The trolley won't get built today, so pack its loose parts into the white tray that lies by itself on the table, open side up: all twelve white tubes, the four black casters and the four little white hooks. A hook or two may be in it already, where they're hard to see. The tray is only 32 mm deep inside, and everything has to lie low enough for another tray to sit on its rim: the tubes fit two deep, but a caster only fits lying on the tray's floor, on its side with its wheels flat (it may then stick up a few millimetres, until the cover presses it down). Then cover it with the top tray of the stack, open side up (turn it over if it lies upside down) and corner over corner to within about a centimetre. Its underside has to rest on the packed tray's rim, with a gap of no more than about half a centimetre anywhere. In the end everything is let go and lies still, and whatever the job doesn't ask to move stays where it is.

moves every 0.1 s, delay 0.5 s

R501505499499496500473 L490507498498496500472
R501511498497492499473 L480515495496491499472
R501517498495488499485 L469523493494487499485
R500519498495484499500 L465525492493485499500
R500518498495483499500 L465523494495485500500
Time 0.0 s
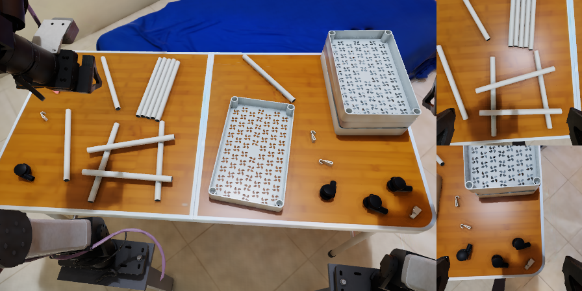C560 R599605330506588547599500488090 L424607353508589546599499486090

R500519498495482499500 L465523495495485500500
R499518498496481499500 L464525495494484499500
R499519498495480500500 L463526496494484499500
R499520497495480500500 L463526495494484499500
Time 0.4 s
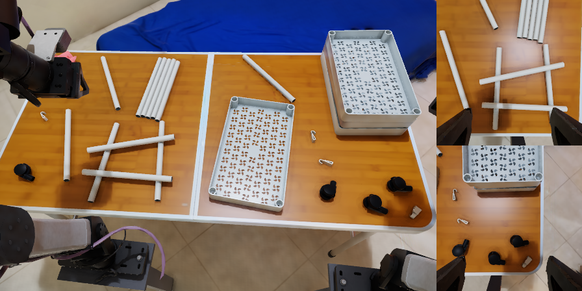C560 R599609329503590543600498495064 L416613351503592540600497497062

R498520497495480500500 L464526495494484499500
R497520496495480500500 L464526494494483499500
R498519496495480499500 L463526494494483498500
R499520496495480499500 L462527493494483498500
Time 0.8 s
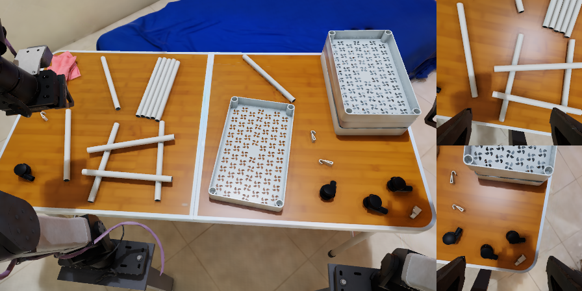C560 R601616328498592538599497511064 L404621348498595533599497514062

R499520496495481499500 L462527493494483498500
R499521495495481499500 L463527493494483498500
R499520495495481499500 L464527493494483497500
R499520495495481499500 L464527492494483497500
